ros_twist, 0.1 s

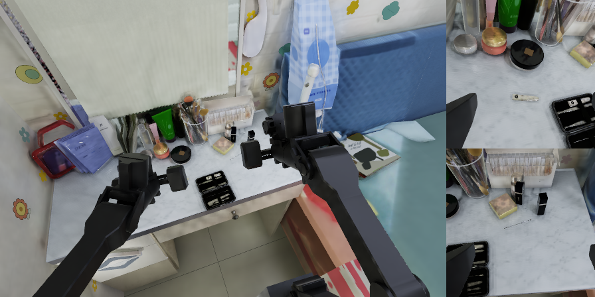R 351 -235 268, 75 0 -67, 0 -100 0, 86. L 393 67 180, 75 -25 -61, -16 -97 20, 86. Camera 7 -15 747, 60 -16 -79, -26 -97 0

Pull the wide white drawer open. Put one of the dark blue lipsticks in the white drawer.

right_twist: {linear: {x: 0.000, y: 0.000, z: 0.000}, angular: {x: 0.00, y: 0.00, z: 0.00}}
right_gripper: {position: 0.086}
left_twist: {linear: {x: -0.124, y: -0.324, z: -0.165}, angular: {x: -0.44, y: 0.04, z: -0.31}}
left_gripper: {position: 0.086}
